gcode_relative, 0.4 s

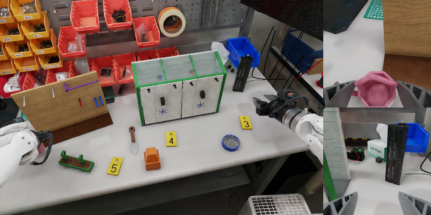R 579 -402 152, 93 19 -33, 20 -98 0, 46. L 514 480 93, 59 37 -72, 46 -89 -8, 44. Camera -8 10 774, 69 -3 -73, -8 -100 -3

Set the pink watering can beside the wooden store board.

T1 G91 G1 X0.0 Y0.0 Z0.0 A0.0 B0.0 C0.0 S44.6
T2 G91 G1 X-15.1 Y16.5 Z-10.7 A-0.7 B-0.9 C-0.2 S0.0
